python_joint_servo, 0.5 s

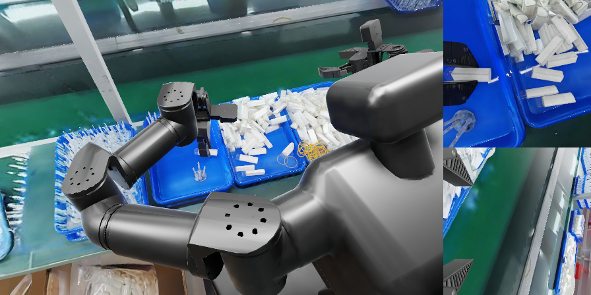R joints 5 -15 -21 -138 12 74 49, 477 -354 150, 77 20 -61, 26 -97 1, 108. L joints -71 49 -88 -111 -8 33 -78, 398 142 49, -4 -8 -100, -87 50 -1, 20. Camera -53 309 885, 45 -22 -86, -44 -90 0
right.servo_j([0.089, -0.264, -0.373, -2.413, 0.204, 1.292, 0.853])
right.gripper.move(0.108)
left.servo_j([-1.233, 0.851, -1.531, -1.930, -0.143, 0.574, -1.354])
left.gripper.move(0.020)

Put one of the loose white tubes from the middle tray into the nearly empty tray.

left.servo_j([-1.220, 0.841, -1.539, -1.913, -0.151, 0.564, -1.340])
left.gripper.move(0.032)
